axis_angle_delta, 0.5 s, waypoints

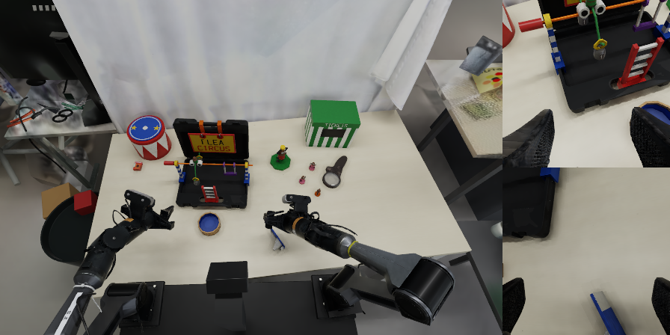R 220 -147 115, 52 31 -79, 1 -93 -36, 98. L 244 232 192, 71 -28 -64, -37 -93 0, 60. Camera -112 -33 950, 54 -3 -84, -5 -100 0

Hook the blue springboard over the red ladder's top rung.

right position: -1.9 -0.2 -2.2; rotation: 0.06 0.71 -0.70 38.1; gripper: 9.9
left position: 0.0 0.0 0.2; rotation: -0.80 0.60 0.02 0.3; gripper: 6.1
